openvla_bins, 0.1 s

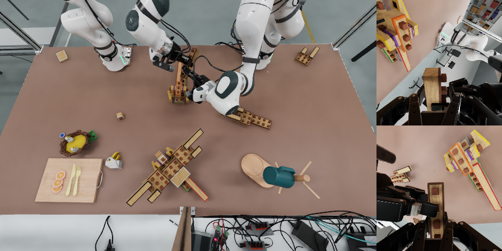R 3 -330 820, 57 11 81, -70 -45 55, 32. L -7 -300 822, -56 -68 48, -57 -11 -82, 56. Camera 939, -2 -34 -94

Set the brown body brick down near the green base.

128 128 128 127 128 127 1 131 132 125 128 128 128 158
